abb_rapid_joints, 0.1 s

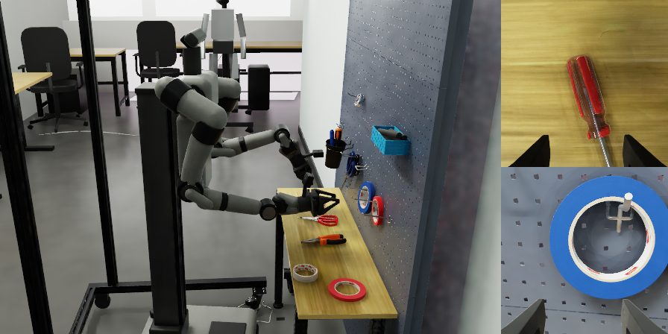R joints 29 3 -17 -100 -14 -22 3, 523 -29 185, 97 21 11, 21 -98 0, 42. L joints 22 19 16 -130 14 76 -5, 449 308 117, 51 4 -86, 8 -100 0, 39. Torso joints 640. Base. Camera 359 -1696 907, -7 94 -34, 100 8 0
T_ROB_R: MoveAbsJ [28.7,2.7,-17.4,-100.3,-13.6,-21.5,2.7], vmax, fine, tool0;
T_ROB_R: g_MoveTo 41.6;
T_ROB_L: MoveAbsJ [22.0,19.3,15.6,-130.5,14.3,75.6,-4.7], vmax, fine, tool0;
T_ROB_L: g_MoveTo 39.3;
Set_torso [640.0];
Set_base [0.0,0.0,0.0];

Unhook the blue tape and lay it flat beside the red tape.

T_ROB_R: MoveAbsJ [28.3,1.8,-18.3,-98.6,-14.7,-23.5,3.1], vmax, fine, tool0;
T_ROB_R: g_MoveTo 42.9;
T_ROB_L: g_MoveTo 39.5;
